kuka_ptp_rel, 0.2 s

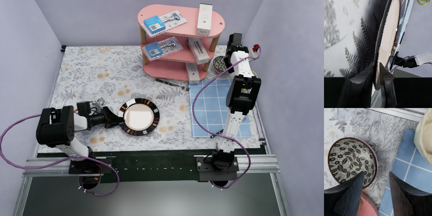R joints -9 127 112 -46 25 62, 517 -434 95, 35 -50 -79, -93 -27 -25, 41. L joints 7 93 17 23 61 -40, 229 172 19, 40 -83 -39, 16 -36 92, 8. Camera -186 -13 970, 46 -3 -89, -2 -100 2

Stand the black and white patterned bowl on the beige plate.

R: PTP_REL {A1 0.01, A2 0.08, A3 -0.10, A4 -0.04, A5 -0.10, A6 -0.01}
R: GRIP(40.2)
L: PTP_REL {A1 0.14, A2 0.13, A3 0.32, A4 -0.42, A5 0.31, A6 0.32}
L: GRIP(0.0)
